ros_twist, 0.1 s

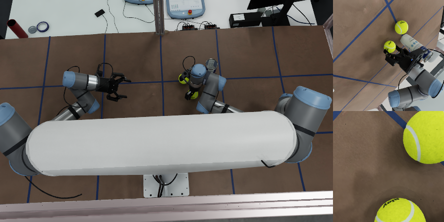R 485 -204 40, 0 0 -100, 70 -72 0, 86. L 407 167 333, -1 -88 -47, 70 -34 62, 87. Camera -172 -24 1587, 34 0 -94, -5 -100 -2

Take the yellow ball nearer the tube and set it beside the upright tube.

right_twist: {linear: {x: 0.002, y: 0.003, z: 0.197}, angular: {x: 0.00, y: 0.00, z: 0.00}}
right_gripper: {position: 0.087}
left_twist: {linear: {x: 0.000, y: 0.000, z: 0.000}, angular: {x: 0.00, y: 0.00, z: 0.00}}
left_gripper: {position: 0.088}
